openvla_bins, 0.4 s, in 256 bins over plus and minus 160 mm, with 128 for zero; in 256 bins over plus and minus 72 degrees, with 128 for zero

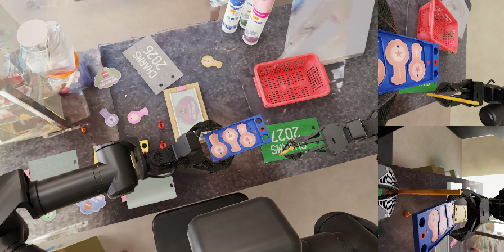R 284 80 835, -85 33 42, -24 -94 25, 6. L 124 44 840, 87 -20 46, 34 91 -24, 88. Camera 931, 0 -26 -97

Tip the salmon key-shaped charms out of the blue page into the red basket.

128 128 128 128 128 128 0 184 62 133 131 134 121 190
